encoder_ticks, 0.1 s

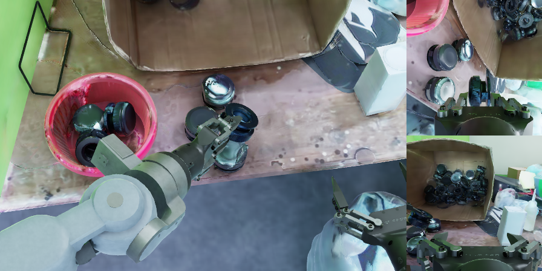R joints -98 81 34 127 9 -14 -5, 421 -219 151, 95 12 -28, 13 -99 0, 103. L joints 14 -46 45 -108 -143 -17 -27, 523 -34 117, 61 -58 -55, 35 -43 83, 39. Camera 117 51 967, 42 -4 -90, -9 -100 0
938,2965,2441,3494,2148,1890,1993,103,2208,1526,2563,821,416,1854,1746,39

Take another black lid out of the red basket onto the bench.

938,2965,2441,3494,2148,1890,1993,103,2311,1432,2550,903,484,1843,1872,25
